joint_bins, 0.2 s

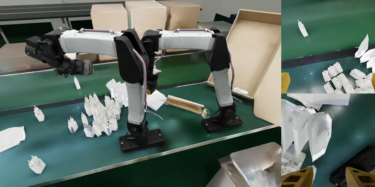R joints 67 116 113 -84 1 116, 155 156 176, 4 4 -100, -74 -67 -5, 37. L joints 60 90 88 -69 45 63, 265 442 263, 72 -14 -68, -18 -98 1, 94. Camera -361 305 613, 74 -19 -65, -24 -97 0

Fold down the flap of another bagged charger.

123 127 115 148 133 127 97 128 128 128 128 128 128 255
